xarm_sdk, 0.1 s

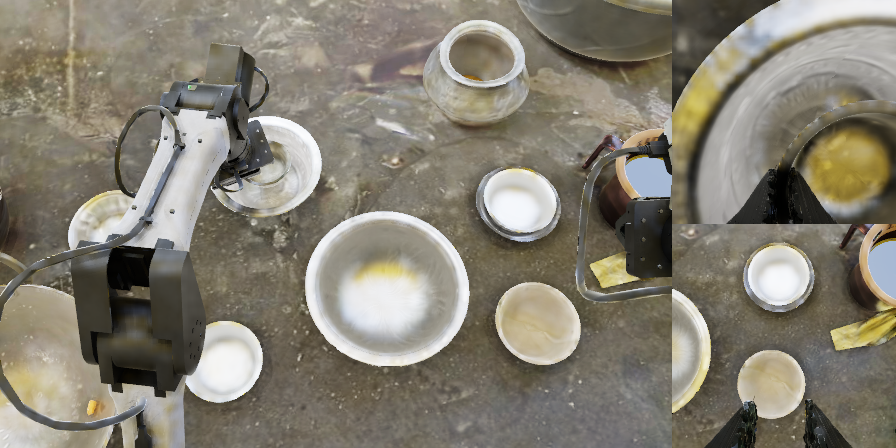R 273 -274 307, 49 0 -87, -1 -100 -1, 26. L 501 155 67, 25 1 -97, 31 -95 7, 8. Camera 57 34 825, 42 -2 -91, -5 -100 0
right.set_servo_cartesian([273.3, -274.2, 307.4, -179.6, -29.3, -0.8])
right.set_gripper_position(231)
left.set_servo_cartesian([500.8, 155.3, 67.2, 175.6, -13.9, 19.4])
left.set_gripper_position(72)

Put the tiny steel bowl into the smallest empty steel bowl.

right.set_servo_cartesian([273.4, -274.2, 307.5, -179.6, -29.3, -0.8])
right.set_gripper_position(235)
left.set_servo_cartesian([468.2, 161.3, 125.9, 173.6, -14.8, 19.9])
left.set_gripper_position(0)
